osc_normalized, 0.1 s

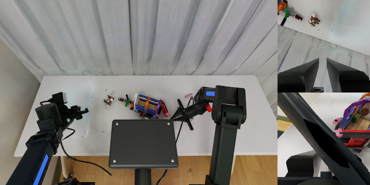R 343 -158 53, -23 82 -52, 95 29 5, 6. L 323 288 211, 76 -8 -65, -15 94 -30, 15. Camera 21 13 852, 52 1 -85, 2 -100 0

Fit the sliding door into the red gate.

[-0.002, -0.003, 0.000, 0.000, 0.000, 0.000, 1.00, 0.000, 0.000, 0.000, 0.000, 0.000, 0.000, 0.63]
